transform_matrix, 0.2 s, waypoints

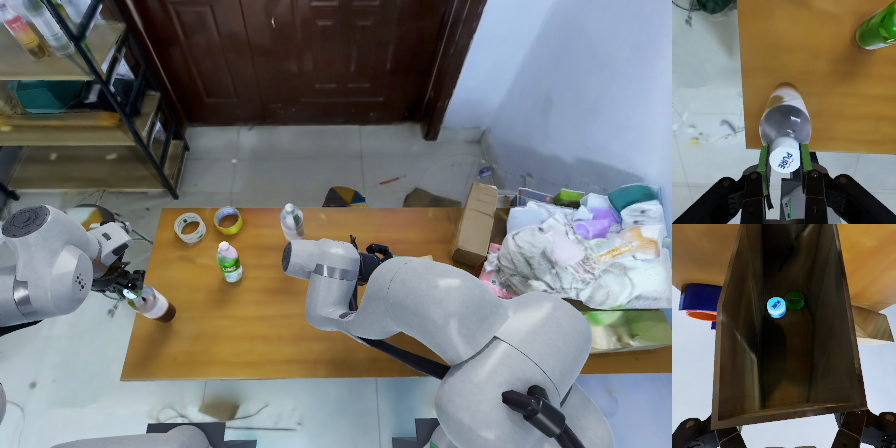R 413 -223 187, 7 -84 -53, 99 11 -5, 78. L 354 449 252, 0 0 -100, 8 -100 0, 30. Camera 64 -24 1108, 48 -2 -88, -2 -100 2
right matrix: -0.097 0.993 0.069 0.413 0.526 0.110 -0.843 -0.223 -0.845 -0.046 -0.533 0.187; gripper: 0.078
left matrix: 0.997 0.075 0.002 0.354 0.075 -0.997 -0.003 0.449 0.002 0.003 -1.000 0.252; gripper: 0.030

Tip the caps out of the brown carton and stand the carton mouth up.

right matrix: -0.042 0.994 0.097 0.431 0.367 0.105 -0.924 -0.201 -0.929 -0.003 -0.370 0.197; gripper: 0.060
left gripper: 0.020
